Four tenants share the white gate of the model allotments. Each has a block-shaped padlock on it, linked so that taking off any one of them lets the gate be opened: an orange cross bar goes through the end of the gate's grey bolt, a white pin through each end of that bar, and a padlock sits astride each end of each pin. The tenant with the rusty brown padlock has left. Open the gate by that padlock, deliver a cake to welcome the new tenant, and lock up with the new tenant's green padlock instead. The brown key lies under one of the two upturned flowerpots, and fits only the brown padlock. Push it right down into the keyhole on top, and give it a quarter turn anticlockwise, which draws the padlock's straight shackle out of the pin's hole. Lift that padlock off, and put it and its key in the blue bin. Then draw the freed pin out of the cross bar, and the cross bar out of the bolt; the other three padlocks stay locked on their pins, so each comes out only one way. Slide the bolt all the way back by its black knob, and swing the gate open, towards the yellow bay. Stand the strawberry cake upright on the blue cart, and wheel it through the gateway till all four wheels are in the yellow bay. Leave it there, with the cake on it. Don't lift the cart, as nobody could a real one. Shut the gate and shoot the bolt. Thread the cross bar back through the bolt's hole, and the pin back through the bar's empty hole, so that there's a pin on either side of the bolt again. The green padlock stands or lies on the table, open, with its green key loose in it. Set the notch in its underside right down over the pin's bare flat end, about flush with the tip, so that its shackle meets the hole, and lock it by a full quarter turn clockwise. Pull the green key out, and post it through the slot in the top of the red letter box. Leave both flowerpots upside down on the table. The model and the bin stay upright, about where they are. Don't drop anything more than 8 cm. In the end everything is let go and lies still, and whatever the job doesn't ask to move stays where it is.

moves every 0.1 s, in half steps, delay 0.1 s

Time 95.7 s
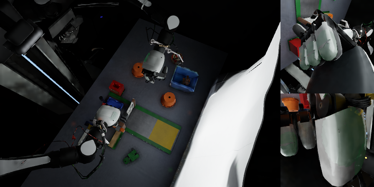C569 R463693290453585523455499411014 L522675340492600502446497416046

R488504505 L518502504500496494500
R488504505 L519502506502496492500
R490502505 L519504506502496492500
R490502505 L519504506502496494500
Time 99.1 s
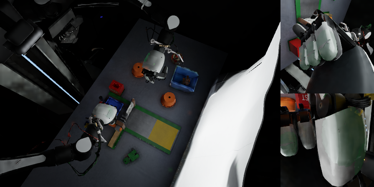C569 R460693292454586522456499410014 L522675340492600502446497416046

R491504503 L518502504501496492500
R491504503 L518504504501496492500
R492502504 L517504505502496494500
R492502504 L519502506502494494500
R492502504 L519502506502494494500
R480502510500498500490 L520502504502496494500
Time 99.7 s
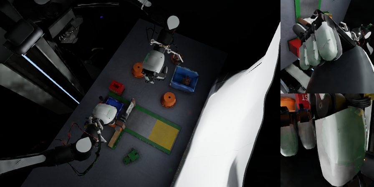C569 R460693292454586522456499410014 L522675340492600501445497416046

R467502517499500497490 L518504504502496492500
R457500524 L520504504502496492500
R458502520 L517502505500496494500
R476502509 L517502505500496494500
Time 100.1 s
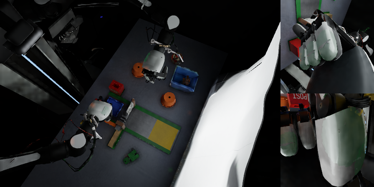C569 R453693296454586522456500410014 L522675340492600502446497416046

R492502499 L517502505502494494500
R502504492 L519504506502494492500
R505506491 L519504506502496492500
R505506491 L517502505502496494500
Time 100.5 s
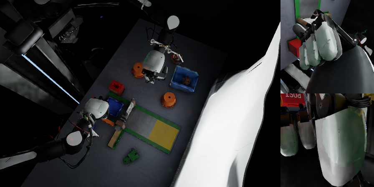C569 R451693297454586522456500410014 L522675339492600501446496416046

R504506493 L517504505502496494500
R504504493 L518504504502496492500
R504504493 L519502506502496492500
R504506493 L519502506500496494500
R504506493 L520502504500496494500
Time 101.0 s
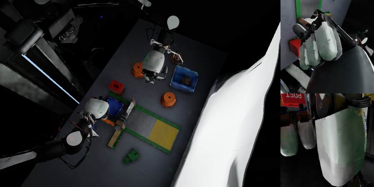C569 R451693297454586522456500410014 L522675340492600502446497416046

R504506493 L518502504502494494500
R504504493 L519504506502494492500
R504504493 L519504506502496492500
R504506493 L517502505502496494500
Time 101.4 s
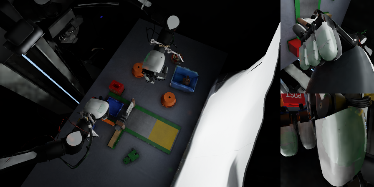C569 R451693297454586522456500410014 L522675339492600501446496416046

R504504493 L517502505502496494500
R504504493 L517504505502496492500
R504506493 L519504506502496492500
R504506493 L519502506500496494500
R504504493 L518502504500496494500
R504504493 L520502504502494494500
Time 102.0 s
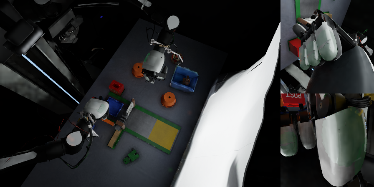C569 R451693297454586522456500410014 L522675340492600501445497416046

R504504493 L519504506502494492500
R504506493 L519504506502496492500
R505506491 L519504506502496494500
R504504493 L517502505502496494500
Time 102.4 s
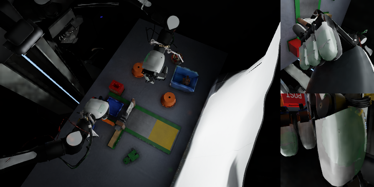C569 R451693297454586522456500410014 L522675340492600501446497416046

R502504494 L519502506502496492500
R502504494 L519502506501496492500
R504504493 L520502504500494494500
R504504495 L518504504502496494500
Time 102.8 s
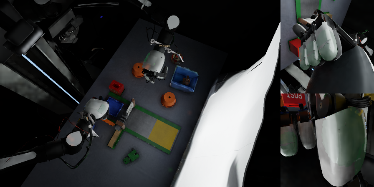C569 R451693297454586522456500410014 L522675340492600502446497416046

R504504495 L517504505502496494500
R502504494 L517504505502496492500
R504504495 L519504506502496492500
R504504495 L519502506502496494500
R504504495 L517502505502496494500
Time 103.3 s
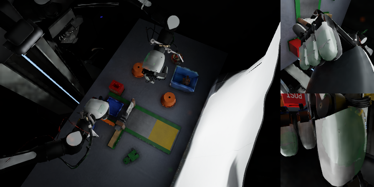C569 R451693297454586522456500410014 L522675340492600501446497416046

R502504494 L519504506502494492500
R504504495 L518504504502494492500
R504502495 L517502505502496494500
R501502496 L517502505502496494500
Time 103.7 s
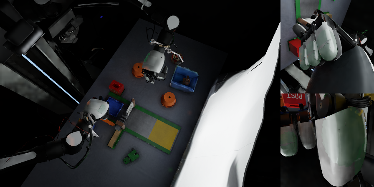C569 R451693297454586522456500410014 L522675340492600502446497416046

R501502496 L518502504500496494500
R501502496 L520502504501496492500
R503502497 L519504506502496492500
R501502496 L519504506502494494500
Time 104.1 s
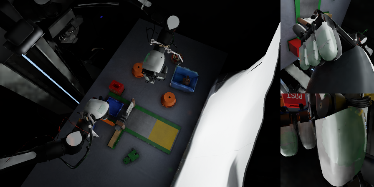C569 R451693297454586522456500410014 L522675340492600501445497416046

R498502466 L519502506502494494500
R493502437 L518502504502496494500
R488504393 L518502504501496492500
R485504361 L519504506501496492500
R481504347496506501490 L519504506502496494500
